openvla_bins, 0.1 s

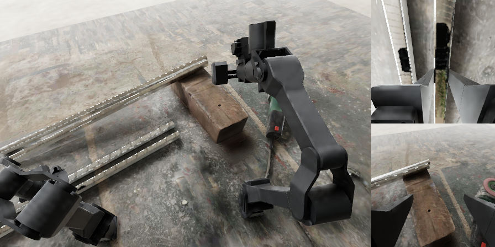R 160 -167 636, -10 -26 96, 99 -12 7, 86. L -424 252 654, -1 57 82, 55 69 -47, 18. Camera 709, 1 -57 -82

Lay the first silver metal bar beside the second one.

128 128 128 128 128 128 255 128 128 129 129 128 129 100
